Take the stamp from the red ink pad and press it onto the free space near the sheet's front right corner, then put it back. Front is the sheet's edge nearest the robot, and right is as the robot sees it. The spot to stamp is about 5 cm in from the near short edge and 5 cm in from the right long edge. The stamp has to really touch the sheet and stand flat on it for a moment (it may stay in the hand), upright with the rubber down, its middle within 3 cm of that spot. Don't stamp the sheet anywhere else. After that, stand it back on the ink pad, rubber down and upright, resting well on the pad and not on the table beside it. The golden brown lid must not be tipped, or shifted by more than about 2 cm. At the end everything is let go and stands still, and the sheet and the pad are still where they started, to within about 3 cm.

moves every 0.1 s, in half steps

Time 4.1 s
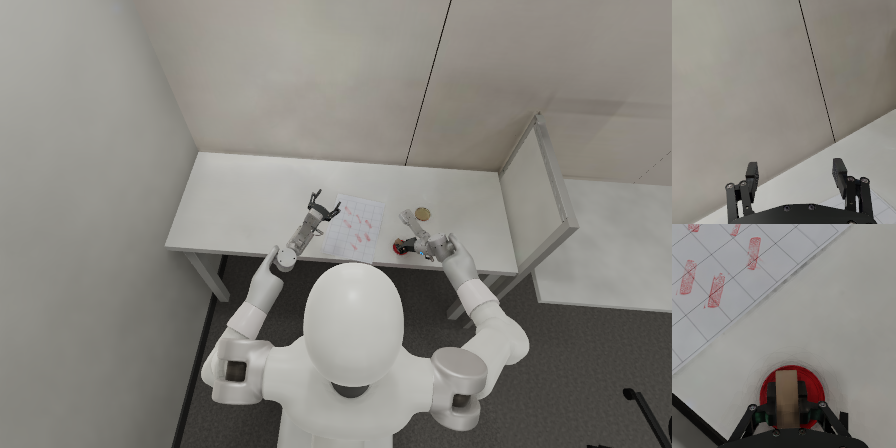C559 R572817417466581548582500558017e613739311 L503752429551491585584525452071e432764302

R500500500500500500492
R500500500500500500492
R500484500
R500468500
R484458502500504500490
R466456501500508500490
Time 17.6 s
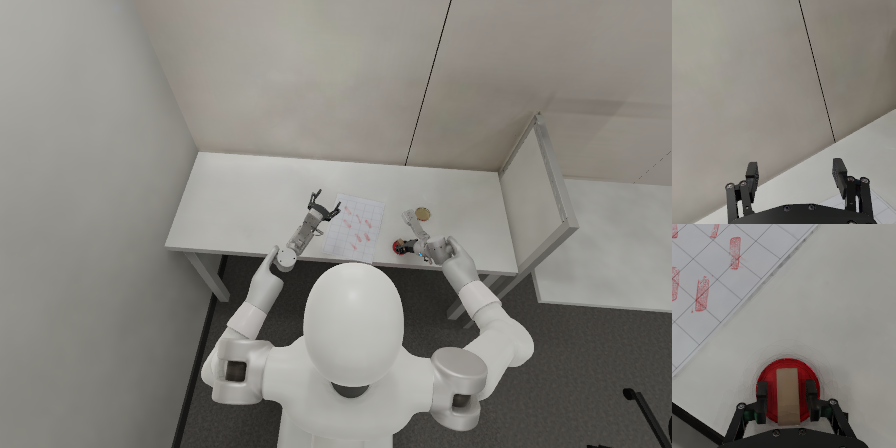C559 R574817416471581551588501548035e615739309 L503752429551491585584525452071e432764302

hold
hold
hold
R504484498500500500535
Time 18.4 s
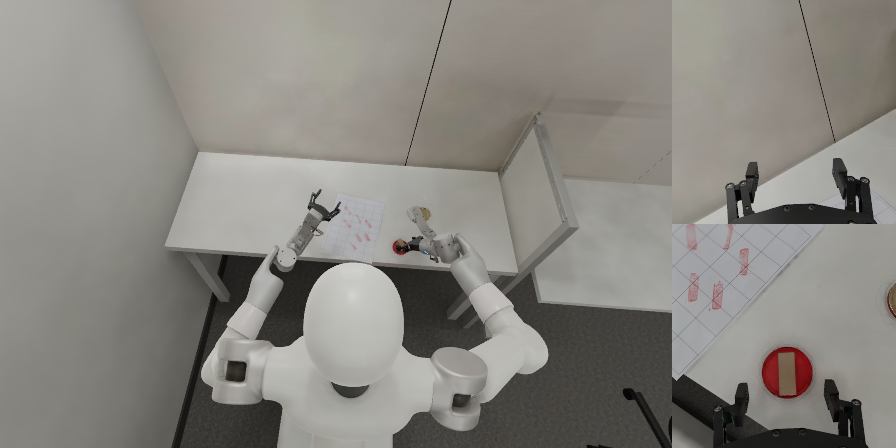C559 R576805412471581551588501548069e621735305 L503752429551491585584525452071e432764302

R528420459
R518454474
R507486491
R498504496
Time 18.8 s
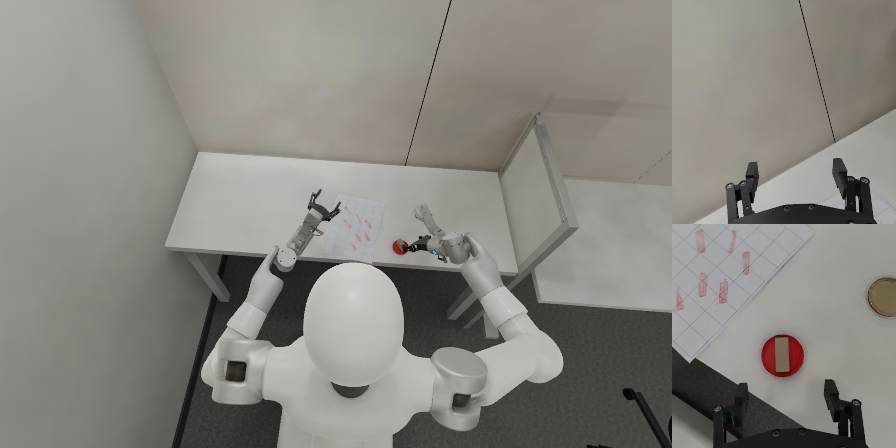C559 R580795408472581552588500548069e626730299 L503752429551491585584525452071e432764302

R498502496
R498502496
R498502498
hold
hold
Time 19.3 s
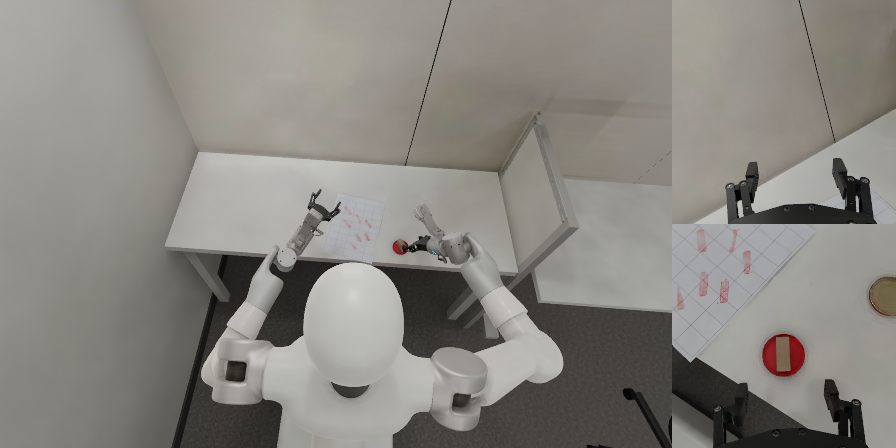C559 R580795407472581551588501548069e626730299 L503752429551491585584525452071e432764302

hold
hold
hold
hold
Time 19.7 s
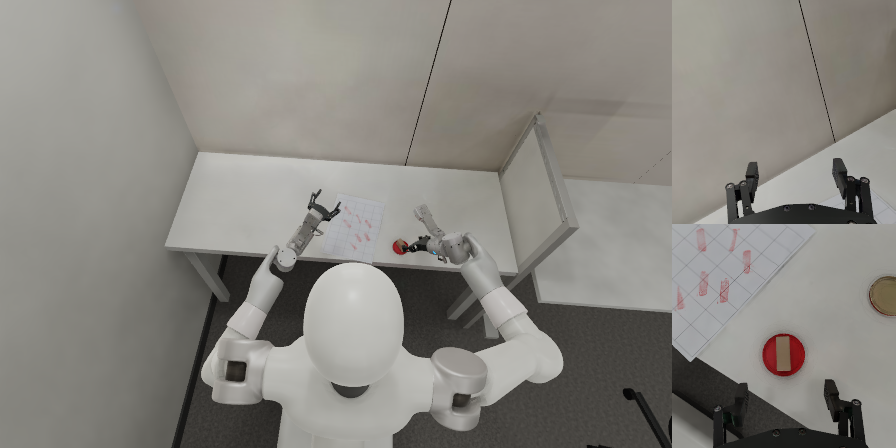C559 R580796407472581551588501548069e626730299 L503752429551491585584525452071e432764302

hold
hold
hold
hold
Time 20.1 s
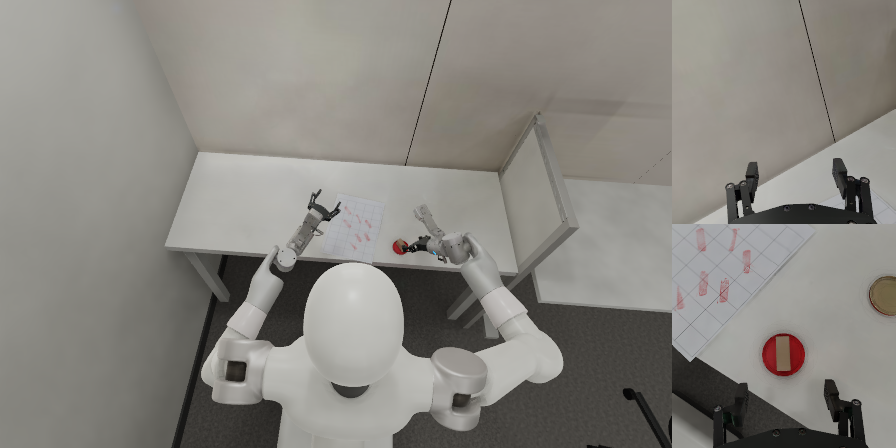C559 R580796407472581551588501548069e626730299 L503752429551491585584525452071e432764302

hold
hold
hold
hold
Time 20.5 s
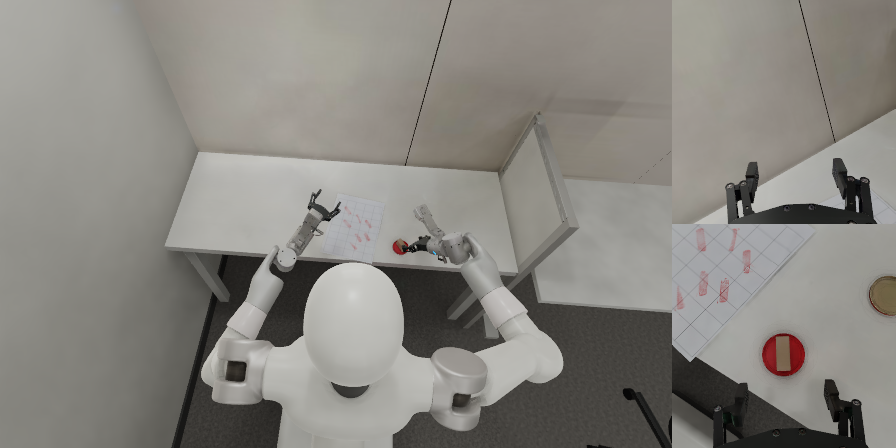C559 R580796407472581551588501548069e626730299 L503752429551491585584525452071e432764302

done
